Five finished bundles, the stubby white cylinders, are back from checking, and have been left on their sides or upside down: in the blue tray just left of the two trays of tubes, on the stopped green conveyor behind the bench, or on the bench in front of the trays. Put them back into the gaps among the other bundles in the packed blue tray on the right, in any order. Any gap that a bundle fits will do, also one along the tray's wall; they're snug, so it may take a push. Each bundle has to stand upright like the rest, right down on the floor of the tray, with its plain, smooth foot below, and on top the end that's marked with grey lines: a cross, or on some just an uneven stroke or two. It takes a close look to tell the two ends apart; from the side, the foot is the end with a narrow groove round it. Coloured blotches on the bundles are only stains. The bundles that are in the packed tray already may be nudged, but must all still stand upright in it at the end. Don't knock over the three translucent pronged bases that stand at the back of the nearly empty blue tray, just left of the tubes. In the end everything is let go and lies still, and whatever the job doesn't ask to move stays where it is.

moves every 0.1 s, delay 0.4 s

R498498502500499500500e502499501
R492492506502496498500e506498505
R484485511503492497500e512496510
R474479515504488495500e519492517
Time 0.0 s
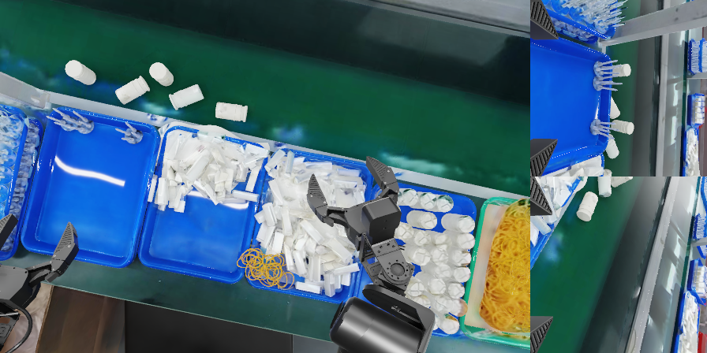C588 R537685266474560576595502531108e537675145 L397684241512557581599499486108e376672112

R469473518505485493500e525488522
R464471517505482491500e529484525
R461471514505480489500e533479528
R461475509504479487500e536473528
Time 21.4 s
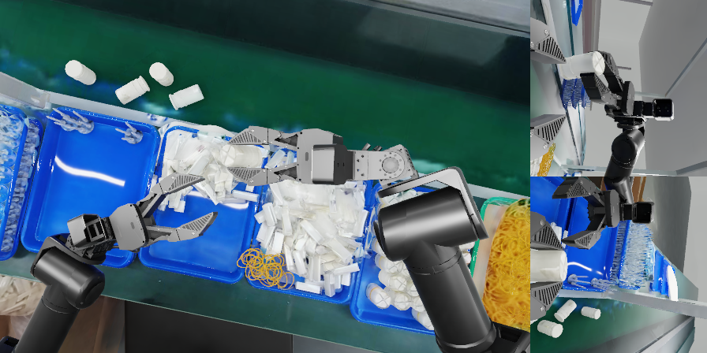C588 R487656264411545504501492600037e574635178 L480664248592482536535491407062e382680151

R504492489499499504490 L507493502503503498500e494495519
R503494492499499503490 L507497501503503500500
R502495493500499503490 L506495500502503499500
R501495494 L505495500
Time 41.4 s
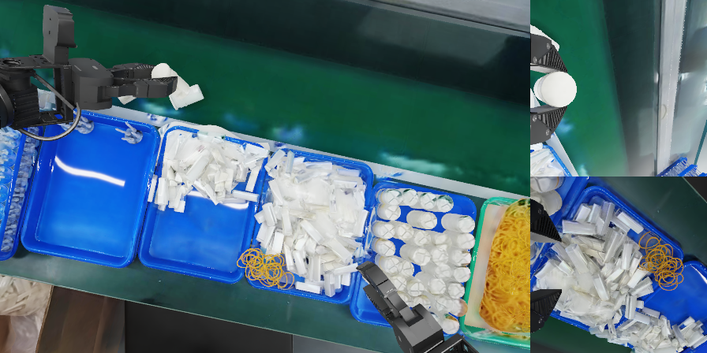C588 R550683210469584544464447577057e577566125 L457676303568568526569453445039e381629214

R483496510509498507500 L522498474493503489490
R484497509508498506500 L521501474493503490490
R485496510508499506500 L520501474493503491490e496513493
R484495510509499507500 L523500473493503490490e497513492
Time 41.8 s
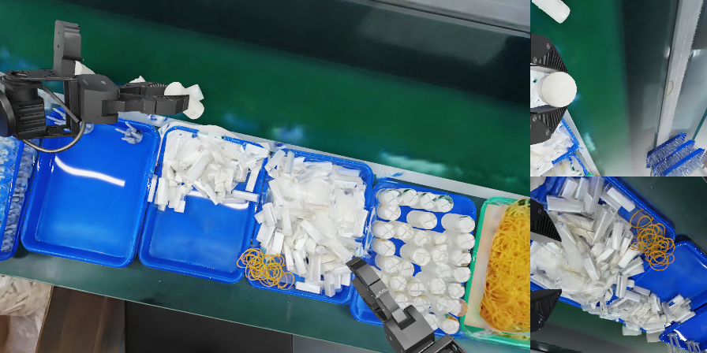C588 R544681213461575554468434568057e579569124 L465674293578561516559439447039e381633212

R485496509508499506500 L517506476494503492490
R486497509509499506500 L518506475493503491490
R483495510510499507500 L522502473492503489490
R486497508508499506500 L519501477494503490490
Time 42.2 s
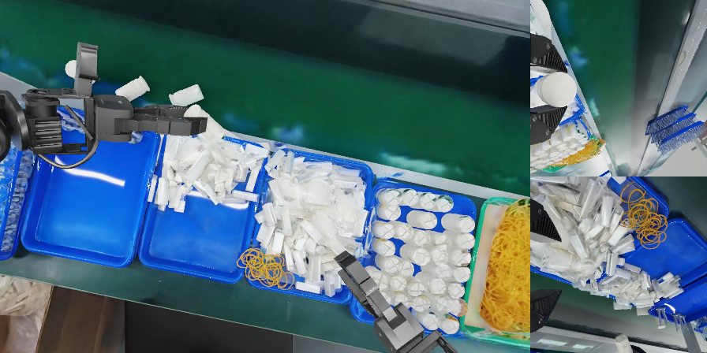C588 R537679217453563562473423558057e581574125 L474672282587549506545425452039e381639209

R485495509509499506500 L518501477493503489490
R484493511511499508500 L521499475491504487490
R488496506507499506500 L515501482494503492490
R490496506508499505500 L512499486494502492490
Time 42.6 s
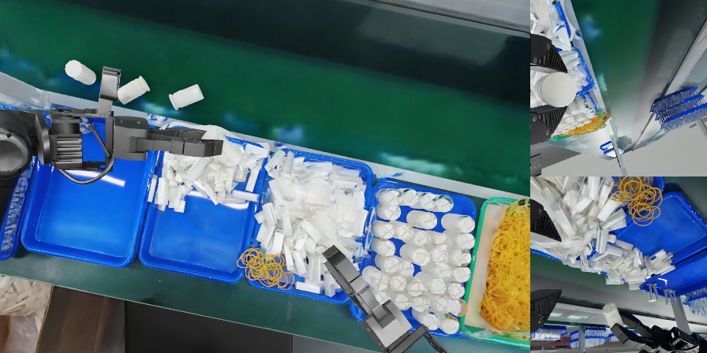C588 R531677221446549569480414546057e584580127 L482674271593537497533415459039e382645206

R487491509512498508500 L515494482491503487490e505504498
R479487511512498509500 L519489477489505485490e508504498
R476483514512498509500 L517488477490505487490
R472478515513497509500 L520478476490505486490
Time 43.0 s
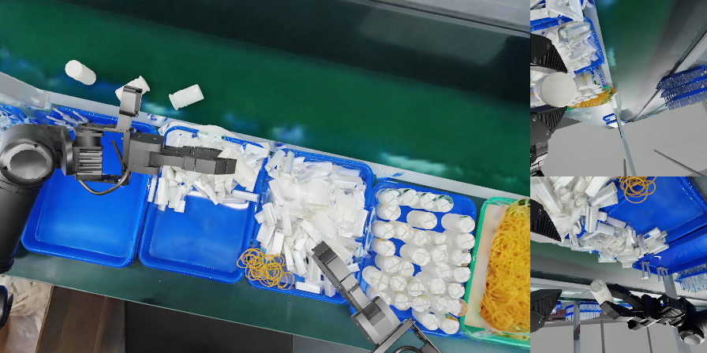C588 R525674224442534574488407533057e586586130 L488673263597522490518407467039e385650204

R472477516513498509500 L521478474489505486490
R484487510508499505500 L512486485494502492490
R493497502 L503498496
hold
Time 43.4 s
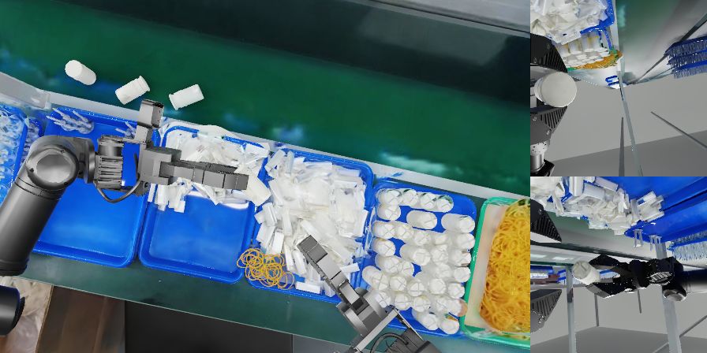C588 R517667229436512576499401515057e589593136 L496666254598499481495402481039e388652203

hold
hold
hold
hold
